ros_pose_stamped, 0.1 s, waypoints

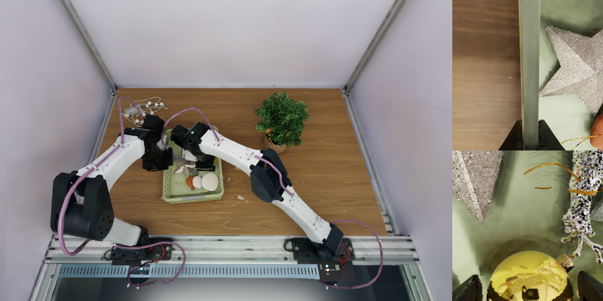R 324 84 34, 26 -15 -96, 96 -3 26, 58. L 278 245 70, 14 -9 -99, 10 -99 10, 6. Camera -112 19 849, 51 0 -86, 0 -100 0
right_pose: {position: {x: 0.3237, y: 0.0837, z: 0.0336}, orientation: {x: 0.717, y: 0.680, z: 0.042, w: 0.144}}
right_gripper: {position: 0.0584}
left_pose: {position: {x: 0.2779, y: 0.2450, z: 0.0704}, orientation: {x: 0.995, y: 0.053, z: 0.068, w: 0.048}}
left_gripper: {position: 0.0061}

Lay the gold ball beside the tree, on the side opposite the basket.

right_pose: {position: {x: 0.3232, y: 0.0831, z: 0.0315}, orientation: {x: 0.717, y: 0.682, z: 0.039, w: 0.141}}
right_gripper: {position: 0.0427}
left_pose: {position: {x: 0.2767, y: 0.2449, z: 0.0699}, orientation: {x: 0.996, y: 0.053, z: 0.062, w: 0.047}}
left_gripper: {position: 0.0000}
